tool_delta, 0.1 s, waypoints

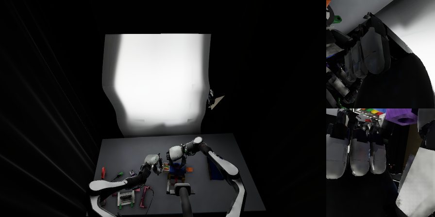R 79 1063 484, -6 78 -62, 100 0 -9, 33, tips 30 105 76, 33 45 81, 25 75 10, 40 75 -2, 55 74 -17. L -31 1105 494, 88 47 -3, 5 -2 100, 15, tips 35 -93 68, 35 -51 70, 16 -73 11, 31 -72 -4, 44 -72 -18. Camera 1193, -1 71 71, 100 2 0

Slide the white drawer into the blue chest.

R497496503498499497467t500500500i500500500 L486492523504495499485t500500500
